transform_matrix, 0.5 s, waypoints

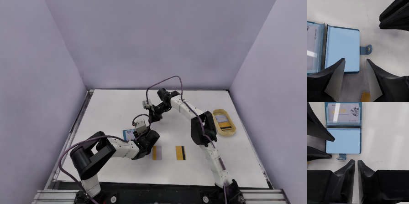R 412 50 75, -23 78 -58, 97 26 -3, 5. L 333 72 31, 86 9 -50, 25 -93 26, 46. Camera -121 20 857, 66 1 -75, 0 -100 -1
right matrix: -0.125 0.966 -0.227 0.412 0.567 0.258 0.783 0.050 0.814 -0.031 -0.580 0.075; gripper: 0.005
left matrix: 0.442 0.252 0.861 0.333 0.348 -0.933 0.094 0.072 0.826 0.258 -0.500 0.031; gripper: 0.046

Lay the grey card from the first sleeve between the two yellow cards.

right matrix: -0.120 0.967 -0.223 0.413 0.577 0.251 0.777 0.050 0.808 -0.036 -0.588 0.073; gripper: 0.004
left matrix: 0.447 0.253 0.858 0.335 0.309 -0.944 0.117 0.065 0.840 0.212 -0.500 0.065; gripper: 0.060
